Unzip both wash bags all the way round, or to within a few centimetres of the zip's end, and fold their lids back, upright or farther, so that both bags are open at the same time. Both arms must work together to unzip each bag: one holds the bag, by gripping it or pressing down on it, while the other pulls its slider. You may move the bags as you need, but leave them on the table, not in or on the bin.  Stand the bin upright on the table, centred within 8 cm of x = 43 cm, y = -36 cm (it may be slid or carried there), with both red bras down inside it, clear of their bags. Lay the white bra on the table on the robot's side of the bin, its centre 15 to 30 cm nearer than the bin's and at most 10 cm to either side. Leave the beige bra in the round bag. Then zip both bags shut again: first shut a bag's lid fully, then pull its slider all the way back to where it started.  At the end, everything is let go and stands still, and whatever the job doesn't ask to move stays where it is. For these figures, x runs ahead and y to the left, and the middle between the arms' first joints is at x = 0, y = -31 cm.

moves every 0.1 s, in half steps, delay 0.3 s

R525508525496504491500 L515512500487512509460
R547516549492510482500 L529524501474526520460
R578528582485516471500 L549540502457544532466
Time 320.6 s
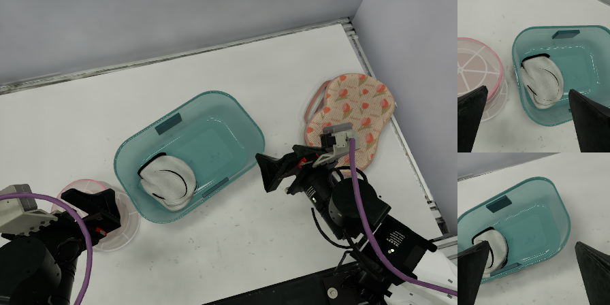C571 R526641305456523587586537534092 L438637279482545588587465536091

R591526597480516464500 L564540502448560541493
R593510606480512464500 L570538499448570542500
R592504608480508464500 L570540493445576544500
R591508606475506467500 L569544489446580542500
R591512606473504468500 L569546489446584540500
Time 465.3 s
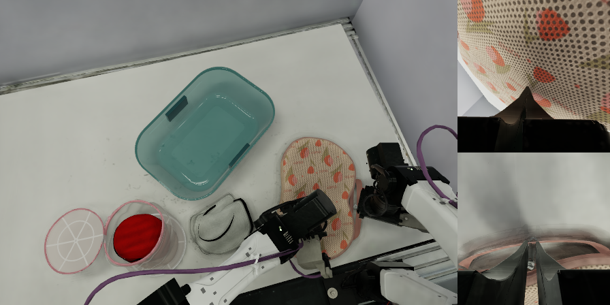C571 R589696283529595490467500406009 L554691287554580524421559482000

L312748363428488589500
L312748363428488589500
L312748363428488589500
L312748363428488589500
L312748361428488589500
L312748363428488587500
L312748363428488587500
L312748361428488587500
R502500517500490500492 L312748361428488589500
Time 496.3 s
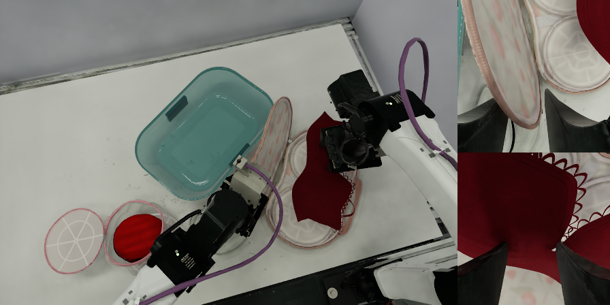C571 R560664310516598510514508401051 L516666285555559559579486441039

R524418463513490505490
R512442470509490506490
R502460484507492506490
R501468490505494505490
R500468494507494506490
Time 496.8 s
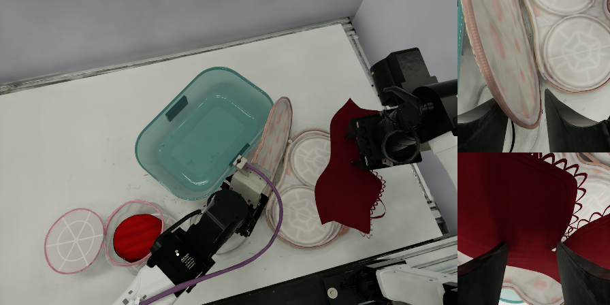C571 R567645306515598516515513402051 L516666285555559559579486441039

R500468494505496505490
R500470494507496506490
R500478494505498503490
R500488494
R499496498
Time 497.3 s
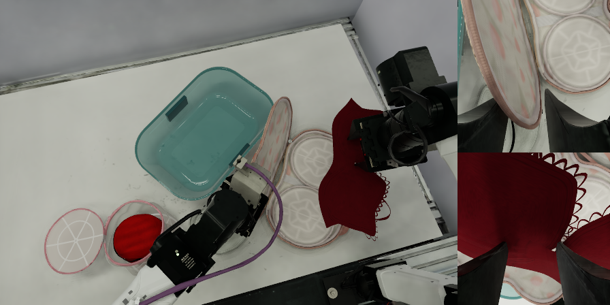C571 R567643305514598517518514403051 L516666285555559559579486441039

hold
R499502504
R499504504
R499502504
R499504504
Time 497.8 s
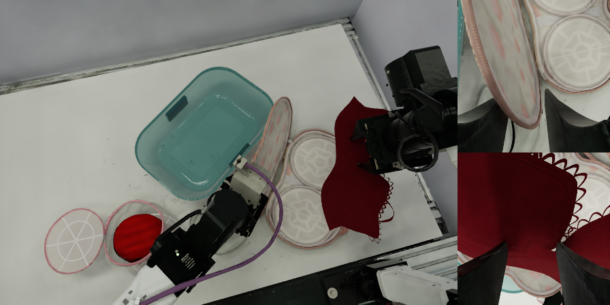C571 R567640304512597519518516403051 L516666285555559559579486441039

R499504504
R499502504
R499502504
R499502504
R499502504
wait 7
R504500501498492500490 L519496497510512509500
R503498503497484497490 L541492494520526519500
R505498505493474496490 L560492492533540531505
R505496505491464494490 L575494488543554542505
R508498502489460493490 L567510486550558546507
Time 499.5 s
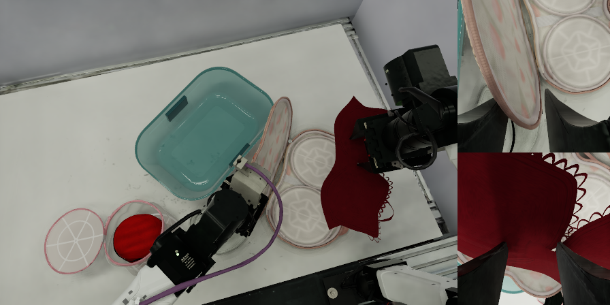C571 R567640304512598518519516403051 L516666285555559559579487440039

R507498496487456493490 L559520488556558547500
R508498494487454495490 L547526487562558541505
R508496494489454495490 L546526489567560536500
R506498493491454496490 L538528487571560530505
R504498493493454496490 L533536486571560530500
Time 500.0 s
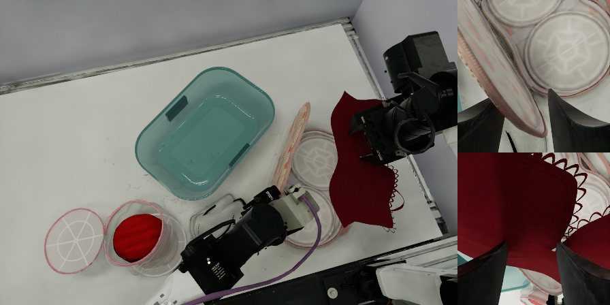C571 R567639307512598518536513408051 L530666280563557554555517418046

R501498494493452496490 L529538483573558529505
R501498496493452496490 L532534479576560527500
R491500502491438494490 L531532475578558526505
R482502506489422493490 L530534472578558526500
R465506510491404494490 L531534469579554530507
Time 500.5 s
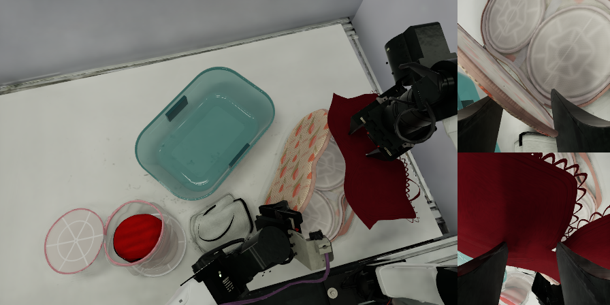C571 R568639308512598518557508418051 L537670278572547551520556420053

R452510509493390494490 L532532465580552535505
R444512508499382496490 L532540463572544533500
R442510516504380499490 L528552464562538530500
R442510524510380502490 L525548465544530530500
R441510530512378503490 L525536467528524534500
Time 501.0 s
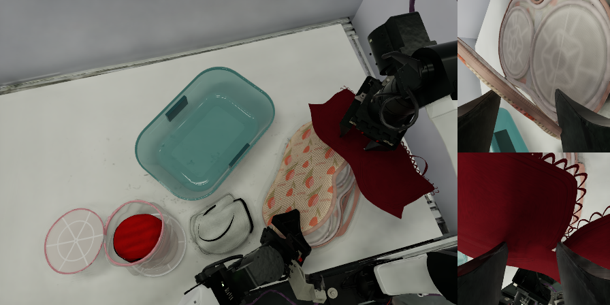C571 R564640310508598517587501452051 L542677273580540545486585450061

R438512532512376503490 L527516466518522534500
R436512531511376505490 L532510465511520536500
R434512533513376505490 L521508460506518533500
R432510530513376507490 L504512453505516530500
R396518535518394509490 L483510446502512523500
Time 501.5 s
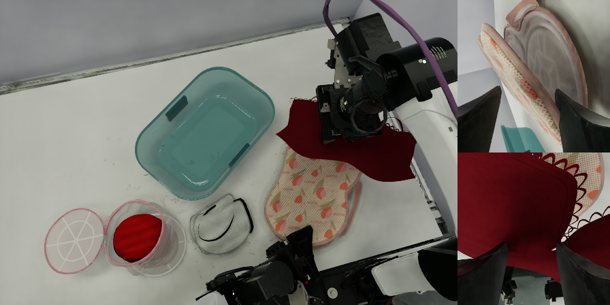C571 R555642312496598520598501518051 L549683266581544538464589473061

R361526543519410513490 L473496446502510515500
R330536545523426516490 L447442447504508507500
R316540548522434518490 L423402447503506505500
R318538549522442520490 L399380460499500506500
R318532551524446520490 L388378469494494507500
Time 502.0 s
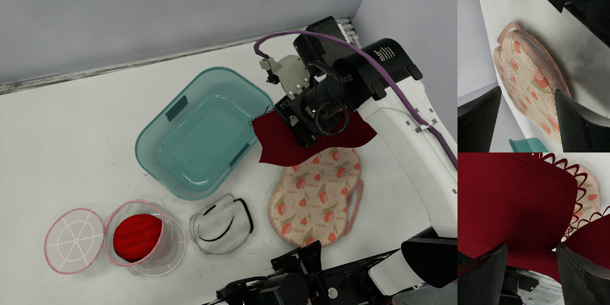C571 R539647316483597517570499571051 L551685257579553531451585478061

R318530551523448522490 L376432485471470515500
R319530547523448522490 L365492497448448526500
R335544541518450519490 L353538516428426531500
R353558535513454514490 L350540530423414528500
R399578526501466504490 L346524531425406520500
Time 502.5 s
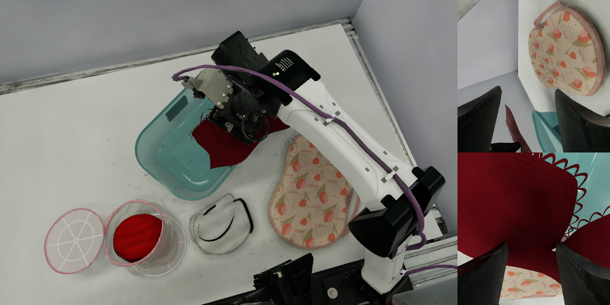C571 R507657323472594519543495590051 L537657251582548532458588477061

R435588519493478496490 L343514526429404513500
R467596508486486490490 L344508520432402509500
R482598497483490487490 L346508514432400507500
R492586492482492489490 L351506512434400506500
R499576487484492492490 L354504506435400504500
